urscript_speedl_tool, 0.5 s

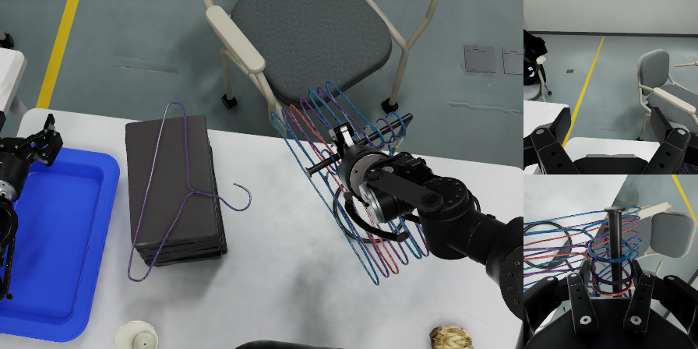R 139 927 379, -11 83 54, -40 -53 75, 54. L -426 978 480, 7 29 95, 100 0 -7, 87. Camera 1250, 0 94 35, 100 0 0

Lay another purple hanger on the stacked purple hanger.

speedl(in_tool([-0.016, 0.022, -0.079, -0.01, 0.00, 0.00]), a=5) # right
rq_move(142) # right
speedl(in_tool([0.000, 0.000, 0.000, 0.00, 0.00, 0.00]), a=5) # left
rq_move(0) # left
